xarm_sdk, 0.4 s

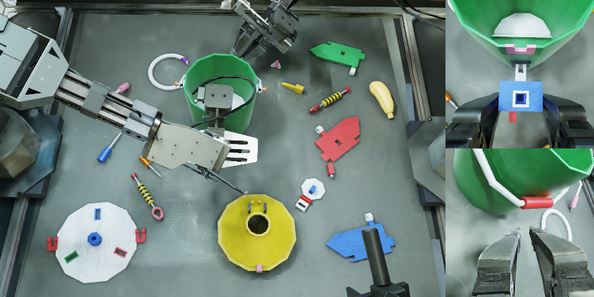R 224 -1 66, -60 61 -52, 25 75 61, 9. L -2 32 71, 50 0 -87, -2 -100 -1, 44. Camera -374 3 836, 44 2 -90, 3 -100 -1
right.set_servo_cartesian([223.6, -0.6, 66.0, 130.5, -37.2, -163.1])
right.set_gripper_position(123)
left.set_servo_cartesian([-2.1, 32.2, 71.1, -179.1, -29.7, -1.6])
left.set_gripper_position(585)

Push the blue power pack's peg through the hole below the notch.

right.set_servo_cartesian([211.7, 10.3, 54.8, 129.6, -37.5, -162.1])
right.set_gripper_position(113)
left.set_servo_cartesian([0.5, 32.1, 70.8, -179.1, -29.6, -1.1])
left.set_gripper_position(0)
